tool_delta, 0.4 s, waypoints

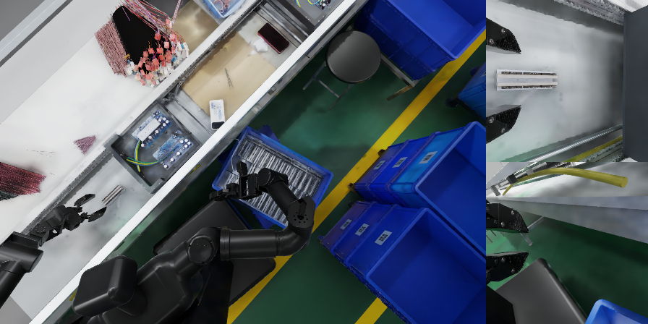R -142 1189 -65, -77 59 -24, 63 74 -23, 0. L -650 1127 -81, 45 77 45, 71 0 -70, 41. Camera 1828, 0 100 9, 100 0 0

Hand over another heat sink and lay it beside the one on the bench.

R616668484450554503500 L500500500500500500501
